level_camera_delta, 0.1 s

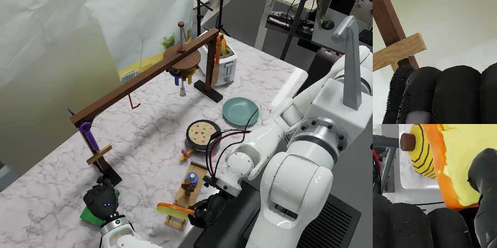R 11 914 283, -56 82 12, 25 3 97, 1, tips 30 -147 200, 33 -140 179, 12 -122 113, 25 -126 115, 25 -115 98. L -280 853 346, -11 78 62, -65 -53 55, 48, tips -25 136 196, -14 191 200, -8 130 109, -4 126 98, 9 126 85. Camera 1052, 0 81 59, 100 0 0

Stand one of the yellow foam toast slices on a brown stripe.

R500503500501500500499t499500500i500500500m500500500r500500500 L500500500500500500499t500500500i500500500m500500500
